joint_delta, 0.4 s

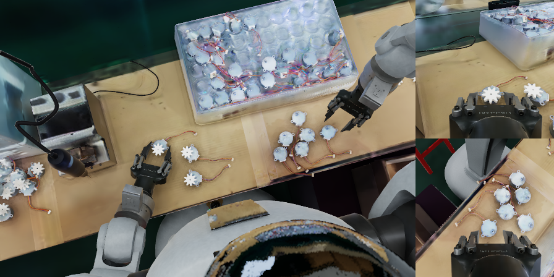R joints -121 -53 19 111 14 21 -13, 233 -343 59, -21 23 -95, 75 66 -1, 47. L joints 115 -71 -23 -120 -3 16 8, 302 113 15, 73 -38 -56, -46 -89 0, 50. Camera 97 34 1014, 19 -5 -98, -25 -97 0

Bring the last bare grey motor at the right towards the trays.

R435513523486490463528501 L499500500500499504500512
